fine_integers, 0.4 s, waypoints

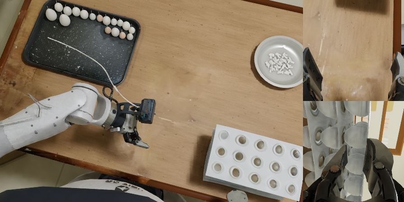R 195 -293 123, 91 38 -16, 15 5 99, 22. L 310 2 152, 0 -81 -59, -98 -11 15, 101. Camera 144 -45 1119, 26 7 -96, 25 -97 0
19490,-29260,12258,10997,16281,14040,2229,30951,212,15212,17762,-14802,7505,10057

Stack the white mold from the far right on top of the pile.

18250,-29837,13805,10922,16307,14022,2346,30969,206,15189,17755,-14821,7509,10006
